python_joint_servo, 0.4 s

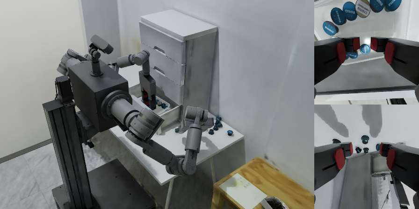R joints 132 -71 58 98 54 -82 -15, 522 -175 77, 34 57 -75, -85 53 1, 106. L joints -139 -92 144 -87 -37 114 -54, 475 227 45, 7 1 -100, -20 -98 -3, 23. Camera -550 -1267 1316, 49 67 -56, 81 -59 0
right.servo_j([2.311, -1.239, 1.006, 1.715, 0.940, -1.439, -0.263])
right.gripper.move(0.106)
left.servo_j([-2.432, -1.613, 2.518, -1.518, -0.648, 1.997, -0.940])
left.gripper.move(0.023)

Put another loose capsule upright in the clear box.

right.servo_j([2.295, -1.242, 0.997, 1.737, 0.922, -1.434, -0.253])
left.servo_j([-2.432, -1.613, 2.517, -1.518, -0.647, 1.997, -0.940])
left.gripper.move(0.033)
